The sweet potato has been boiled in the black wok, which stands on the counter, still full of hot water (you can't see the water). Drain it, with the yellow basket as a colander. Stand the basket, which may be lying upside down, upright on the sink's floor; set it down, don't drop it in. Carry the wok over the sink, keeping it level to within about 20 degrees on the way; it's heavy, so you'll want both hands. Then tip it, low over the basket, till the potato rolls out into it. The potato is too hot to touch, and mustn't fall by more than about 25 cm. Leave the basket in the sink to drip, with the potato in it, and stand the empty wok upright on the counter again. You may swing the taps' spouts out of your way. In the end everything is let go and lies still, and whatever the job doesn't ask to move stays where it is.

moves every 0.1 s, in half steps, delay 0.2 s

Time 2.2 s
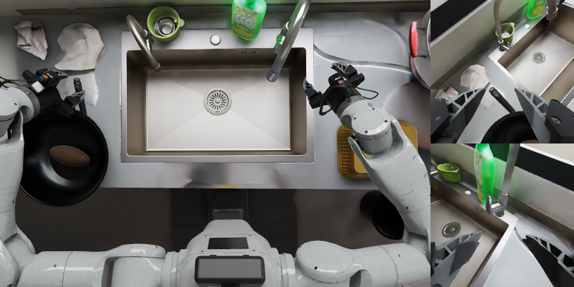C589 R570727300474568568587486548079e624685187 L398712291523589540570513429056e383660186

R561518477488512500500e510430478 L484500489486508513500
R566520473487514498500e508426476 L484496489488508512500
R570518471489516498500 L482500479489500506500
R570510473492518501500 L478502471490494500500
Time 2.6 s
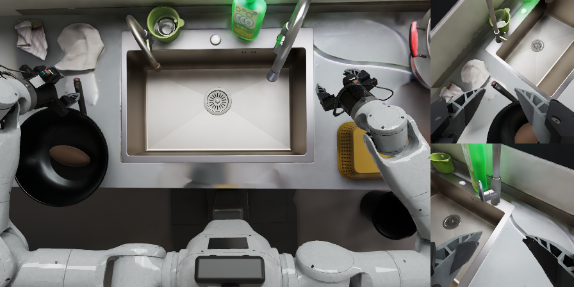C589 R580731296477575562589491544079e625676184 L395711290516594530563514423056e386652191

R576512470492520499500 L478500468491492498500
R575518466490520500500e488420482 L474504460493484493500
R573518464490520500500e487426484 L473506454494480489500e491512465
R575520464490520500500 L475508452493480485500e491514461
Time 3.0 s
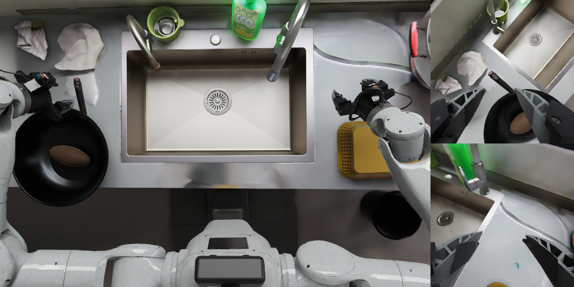C589 R593733291483578561594495533079e625662179 L391711284515596524566508425056e386652190

R570520463490520502500 L471506451494478487500
R573514466490520500500 L472508450494478487500
R571512468492520499500 L477504451495478485500
R568512469492518501500 L474504448495476483500e500496455
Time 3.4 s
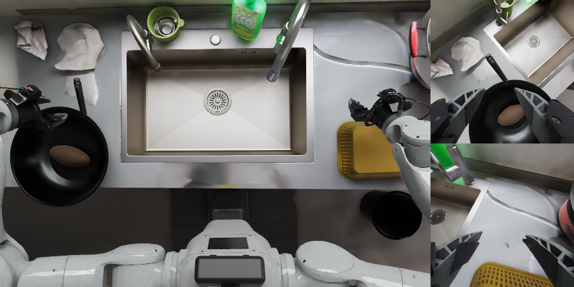C589 R607737284490582557598498520079e623651176 L385713274520596521577498436056e384656182

R565512468492518501500 L471506444495474483500e509460450
R551508478496514501500 L460508446492478491500
R534504486498510500500 L466510447494478489500
R526504489498508500500 L465508441493474485500
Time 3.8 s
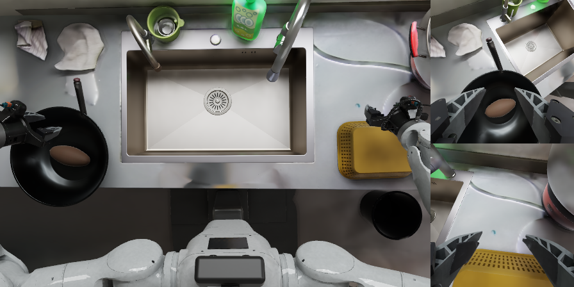C589 R619739278496584553600499508079e621647175 L380714263527594521585486450056e384656174

R521502492 L466508449494478489500e516456475
R511500496 L467510451494476491500e518454476
R504498499 L460518438492470491500
L469514453495478493500
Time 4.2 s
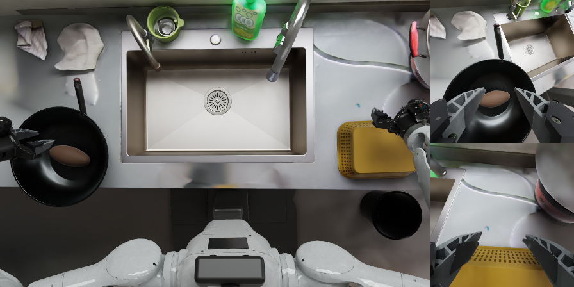C589 R624740276498585553600500504079e621646174 L375715254533592522590476464056e386650168

L472512456499476494500
L469514451501468494500e520472464
L461520442501462496500e526470454
L460524440502460498500
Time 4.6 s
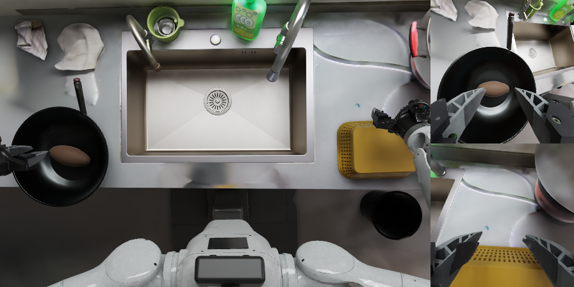C589 R624740276498585553600500504079e621646174 L369718245534590527594470482056e389646161

L465524443504460497500
L465520445506460497500
L468520447506462497500e525484461
L466522447506462497500e527478469
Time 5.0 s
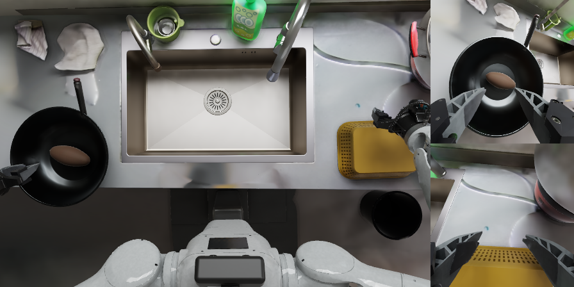C589 R624740276498585553600500504079e621646174 L361722234526589538595469508056e394643152

L465526441502462498500
L467524441501460496500
L468522449504464497500
L474522458504470497500
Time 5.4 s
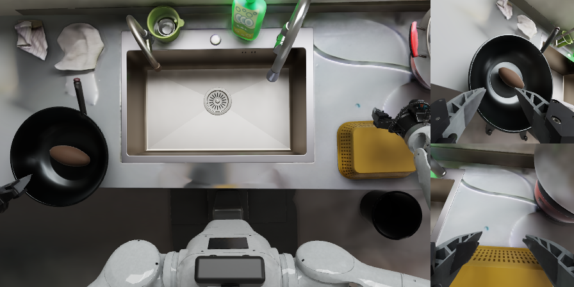C589 R624740276498585553600500504079e621646174 L353726224516587547588466532056e398640145

L482520467504476497500e512490490
L485516474504480497500e509486496
L487516472500484500500
L490514479500488500500
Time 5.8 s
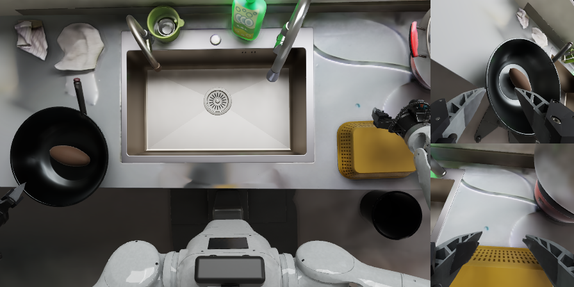C589 R624740276498585553600500504079e621646174 L348729217507585553579463548056e401640140

L493510485502490498500
L494508489502492498500
L492504491500494500500
L492504491500494502500
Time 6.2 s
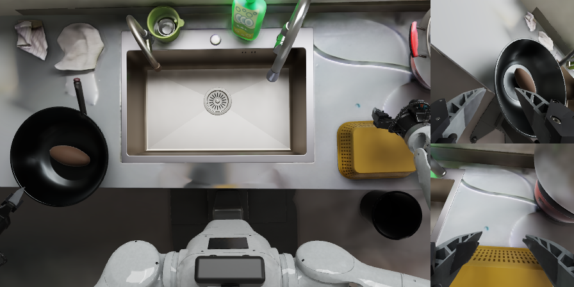C589 R624740276498585553600500504079e621646174 L346732213504584554575462555056e402640139

L492504491500494502500
L494506491502494500500
L497504494502494500500
L497502496
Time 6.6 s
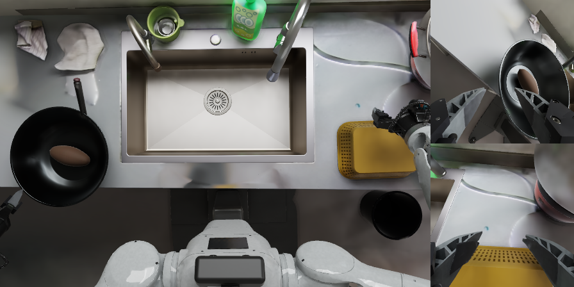C589 R624740276498585553600500504079e621646174 L345733211501584554573462557056e403640138

hold
hold
hold
R499512496498500500500
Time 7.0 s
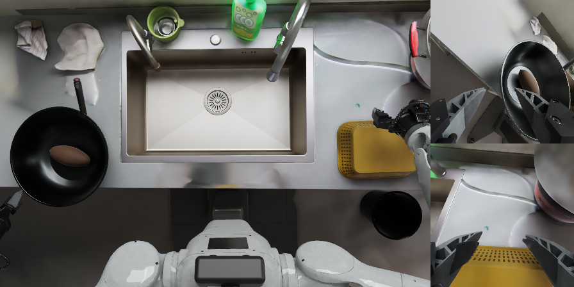C589 R624740276498585553600500504079e621646174 L345733211500584554571462559056e403640138

R501522492
R499544482498502502500
R499560474
R496554456
R496540446
R504520432498502498500
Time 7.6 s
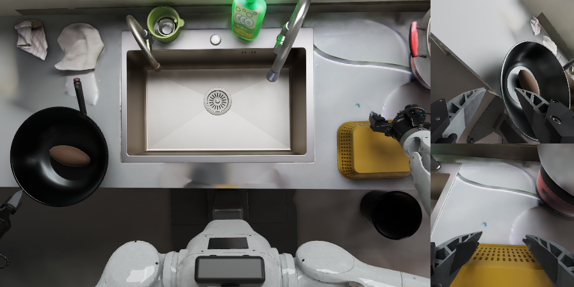C589 R625748272498585553600501502079e621647174 L345733211500584554571462559056e403640138

R507508426
R505504448
R507502450498502500500
R507502438498504500500
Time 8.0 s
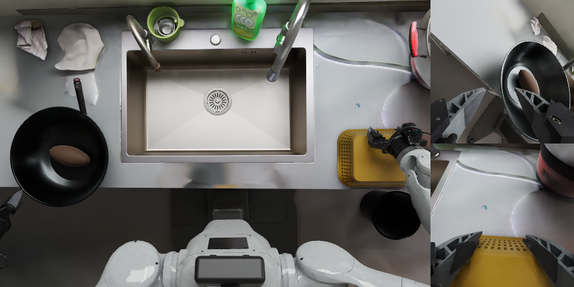C589 R626751260499585553600500501079e618641171 L345733211500584554571462559056e403640138

R508502446
R503502453
R503502451500502502500
R505496460
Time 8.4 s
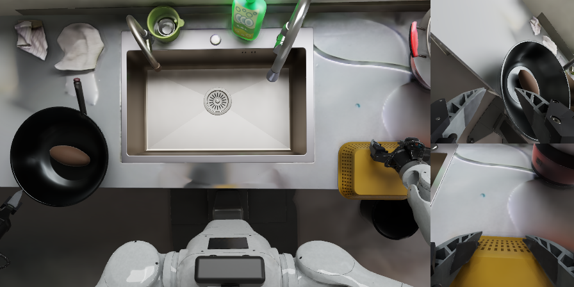C589 R627751251500585552600500499079e615635168 L345733211500584554571462559056e403640138

R500490480
R499460504
R496438513
R500434520
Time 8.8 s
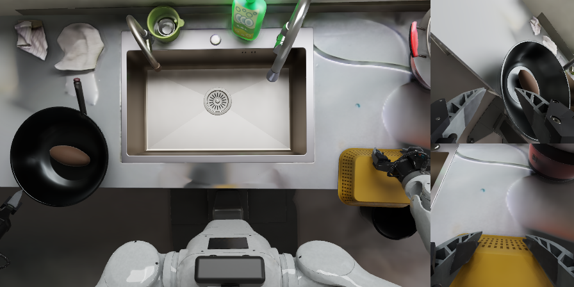C589 R628749245500586552600501498079e612631166 L345733211500584554571462559056e403640138

R497446517
R498472509
R497490505
R496500501
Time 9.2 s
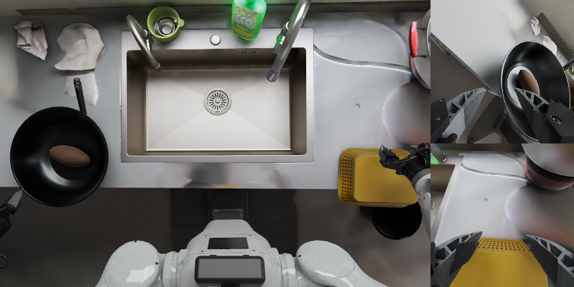C589 R629738247500586552600501498079e608627163 L345733211500584554571462559056e403640138

hold
hold
hold
hold
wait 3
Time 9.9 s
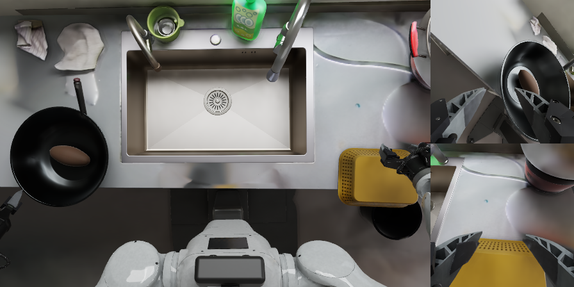C589 R628738248500586552600501498079e607626163 L345733211500584554571462559056e403640138

R499500494501496496500
R500498488505494493500
R500496476508490488500
R500494465511486484500
R498492454512482479500
R498490445514478477500
